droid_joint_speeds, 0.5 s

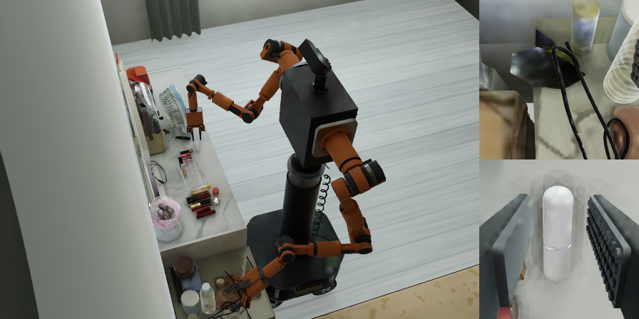R joints 118 -84 -47 -82 -12 108 54, 376 -533 47, 0 6 -100, -99 15 0, 30. L joints -67 -89 105 -116 20 48 -19, 464 401 64, 73 3 -68, 1 -100 -3, 72. Torso joints 52. Base. Camera 650 1169 1839, -19 -63 -76, -96 29 0

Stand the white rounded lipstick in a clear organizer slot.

[-0.03, -0.01, 0.02, 0.09, 0.00, -0.14, 0.04, 0.56, 0.00, 0.00, 0.00, 0.00, 0.00, 0.00, 0.00, 0.01, 0.000, 0.000, 0.000, 0.000]
